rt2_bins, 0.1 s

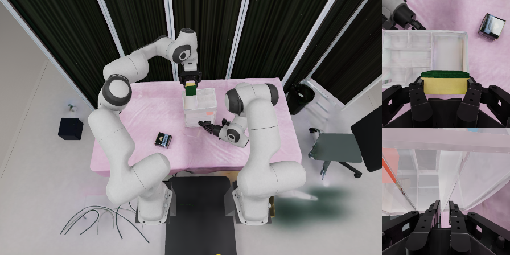R 477 -5 69, 52 83 -20, -11 -16 -98, 14. L 597 63 321, -25 -2 -97, -11 99 0, 54. Camera -193 35 1323, 45 2 -89, 1 -100 -2

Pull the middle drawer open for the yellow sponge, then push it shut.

0 123 128 128 128 128 128 254 121 127 129 128 123 129 214
